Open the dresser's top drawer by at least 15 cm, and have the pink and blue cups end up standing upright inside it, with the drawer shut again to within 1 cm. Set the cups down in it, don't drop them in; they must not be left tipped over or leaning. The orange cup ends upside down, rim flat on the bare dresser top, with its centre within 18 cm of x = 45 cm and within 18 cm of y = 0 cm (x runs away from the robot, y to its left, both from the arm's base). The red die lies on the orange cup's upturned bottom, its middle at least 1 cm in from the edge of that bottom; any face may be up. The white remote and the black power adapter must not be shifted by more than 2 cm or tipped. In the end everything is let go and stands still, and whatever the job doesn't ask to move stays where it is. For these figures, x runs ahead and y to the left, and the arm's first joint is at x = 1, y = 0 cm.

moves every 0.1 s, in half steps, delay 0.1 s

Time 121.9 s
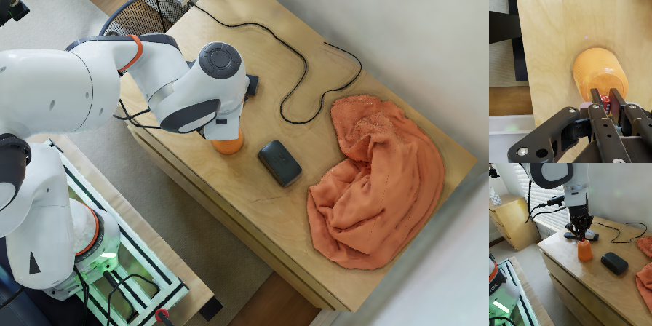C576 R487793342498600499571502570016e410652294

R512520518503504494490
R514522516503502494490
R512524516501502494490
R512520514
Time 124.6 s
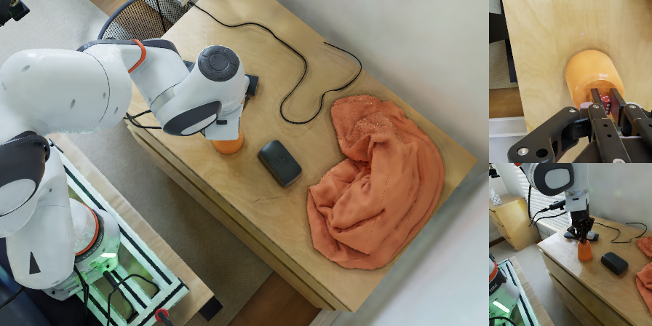C576 R488797343500600500572500569016e415653295

R500500502500500502524
R498500500500500500522
R498498500500500500513
hold
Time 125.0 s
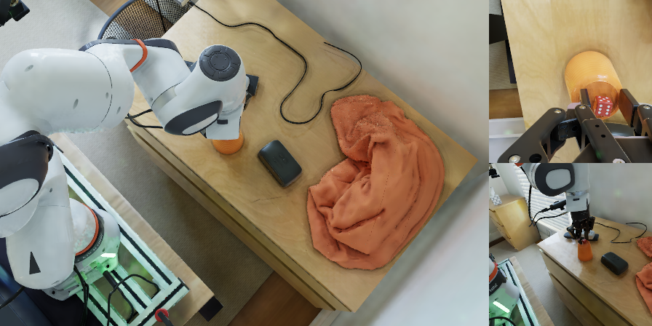C576 R488797344500600500572500569039e416653295

hold
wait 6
R500476498
R500454498
R498430498
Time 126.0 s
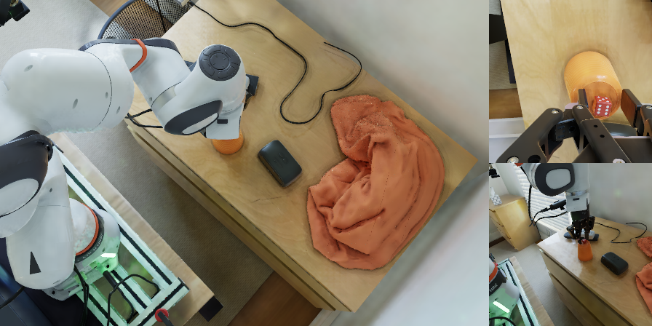C576 R488797344500600501572499569041e415653295

R494412497
R490388497
R489372495
R487378494
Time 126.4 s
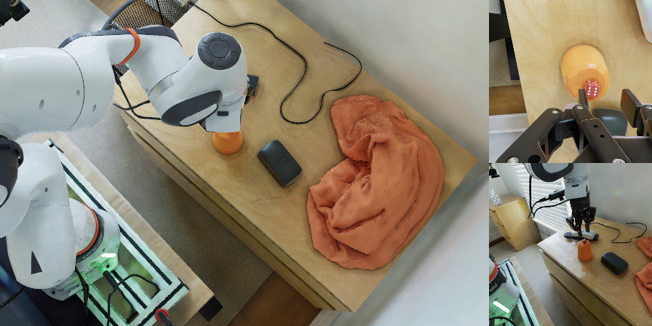C576 R490785344501600500573499568041e406652293

R487392494
R485430494
R484464496501496506500
R484488496501496506500
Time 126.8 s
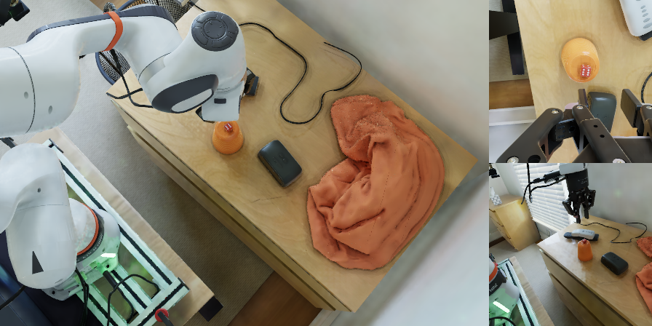C576 R490770344503600500573498568041e395653289

R486498498501496508500
R486500498501496508500
R486500498501496508500
R488500499501496508500
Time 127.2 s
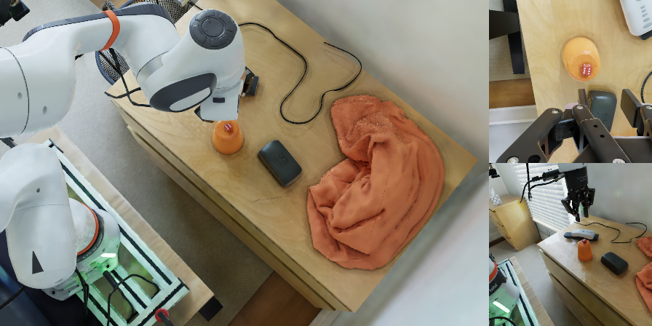C576 R490770344503600499573498568041e394653289

R488500501501496506500
R488500501501496506500
R488500501501496506500
R488500501501496506500
R488500499501496506500
R490498499501496506500
R494498499
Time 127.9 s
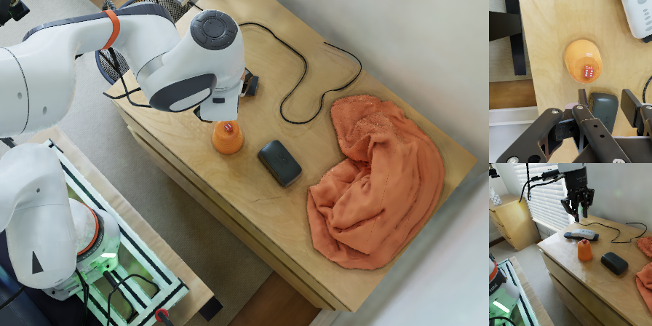C576 R489770344502600500573499569041e394653289

R496498500
hold
hold
hold
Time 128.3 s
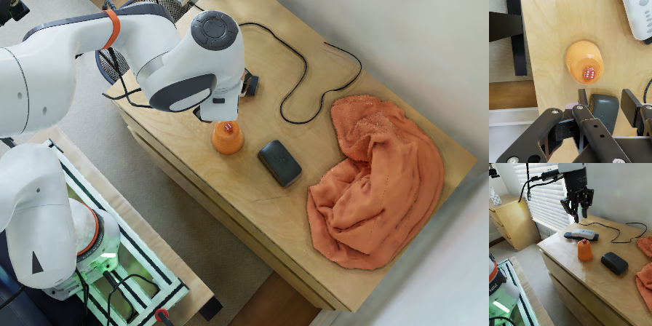C576 R488770344501600500572500569041e394653289

hold
R502496498
R502498498
R502498496
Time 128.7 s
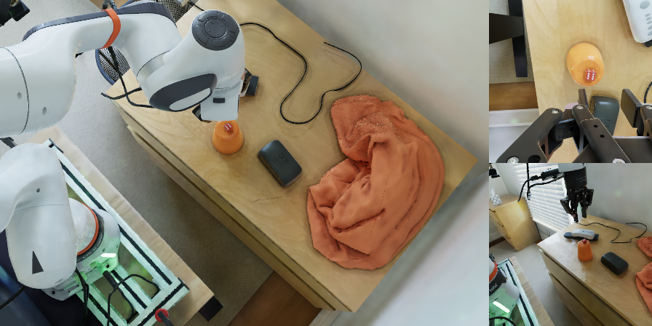C576 R488770344500600500572500570041e394653289

R502500496
R502500496
R502500496
hold
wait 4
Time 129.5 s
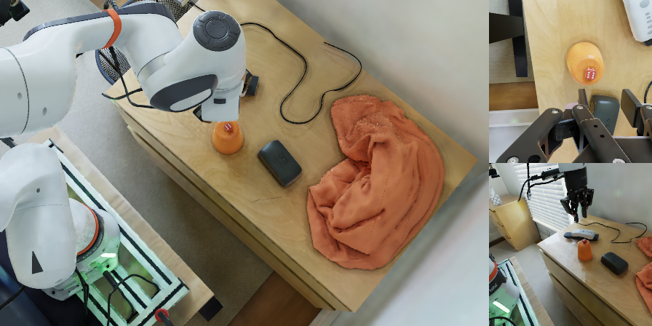C576 R488770344500600500572500569041e394653289

hold
hold
hold
hold
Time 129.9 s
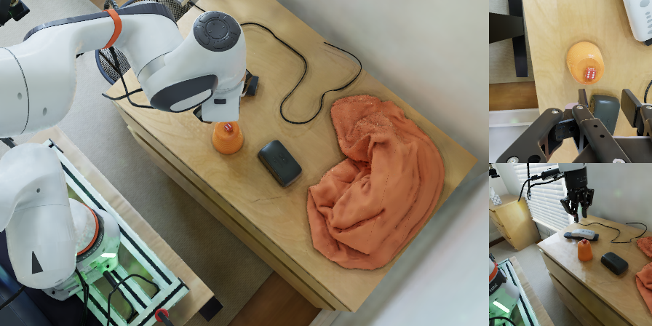C576 R488770344500600500572500569041e394653289

done
